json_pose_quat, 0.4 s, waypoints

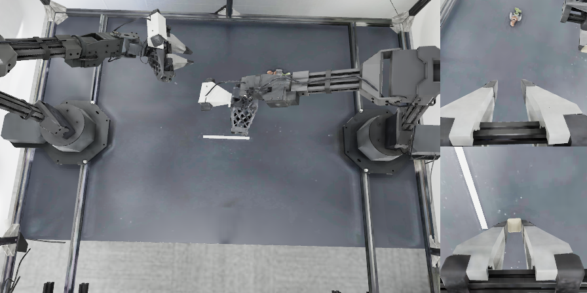R 57 -41 55, 0 0 -100, 99 -13 0, 14. L 198 117 141, 13 -85 -51, -99 -15 0, 27. Camera -226 18 899, 22 0 -98, 3 -100 1
{"right": {"position": [0.057, -0.041, 0.055], "rotation": [0.001, -0.751, -0.661, -0.002], "gripper": 0.014}, "left": {"position": [0.198, 0.117, 0.141], "rotation": [0.323, 0.659, -0.565, 0.376], "gripper": 0.027}}

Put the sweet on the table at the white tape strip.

{"right": {"position": [0.019, -0.014, 0.039], "rotation": [-0.002, -0.748, -0.664, 0.001], "gripper": 0.000}, "left": {"rotation": [0.323, 0.660, -0.565, 0.376], "gripper": 0.028}}
